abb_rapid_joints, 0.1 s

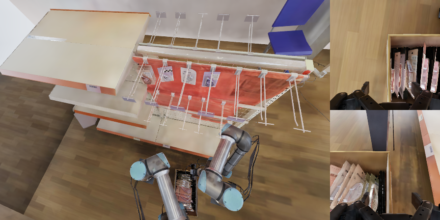R joints 73 11 118 -24 60 -119, 91 -47 143, -6 55 -83, 99 14 2, 88. L joints -54 -9 106 -185 -92 -63, -299 -76 136, 1 4 -100, 99 16 2, 87. Camera 71 1 1763, 36 21 -91, 25 -96 -12
T_ROB_R: MoveAbsJ [73.0,10.9,118.2,-24.2,59.7,-119.3], vmax, fine, tool0;
T_ROB_R: g_MoveTo 87.6;
T_ROB_L: MoveAbsJ [-53.6,-9.5,106.3,-185.0,-91.8,-62.6], vmax, fine, tool0;
T_ROB_L: g_MoveTo 87.5;

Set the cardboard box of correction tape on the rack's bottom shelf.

T_ROB_R: MoveAbsJ [81.6,10.3,115.7,-26.3,57.8,-109.5], vmax, fine, tool0;
T_ROB_L: MoveAbsJ [-53.6,-7.0,104.1,-184.9,-91.7,-63.0], vmax, fine, tool0;
